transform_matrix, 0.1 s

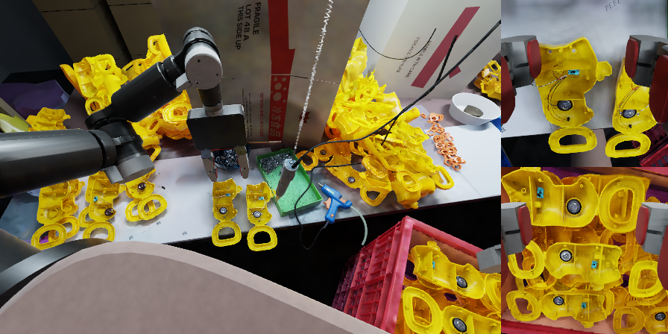R 338 -423 229, 0 0 -100, 0 -100 0, 106. L 431 255 78, -3 -7 -100, 41 -91 5, 89. Base. Head 22 54. Camera 72 29 691, 55 23 -81, 37 -93 -1
right matrix: 1.000 -0.001 0.003 0.338 -0.001 -1.000 0.004 -0.423 0.003 -0.004 -1.000 0.229; gripper: 0.106
left matrix: 0.911 0.412 -0.027 0.431 0.409 -0.910 -0.071 0.255 -0.054 0.054 -0.997 0.078; gripper: 0.089
base: 0.000 0.000 0.000
head: 0.383 0.942

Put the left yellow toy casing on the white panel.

right matrix: 1.000 0.001 0.003 0.339 0.001 -1.000 0.003 -0.423 0.003 -0.003 -1.000 0.229
left matrix: 0.875 0.469 -0.122 0.379 0.465 -0.883 -0.062 0.247 -0.137 -0.002 -0.991 0.077; gripper: 0.086
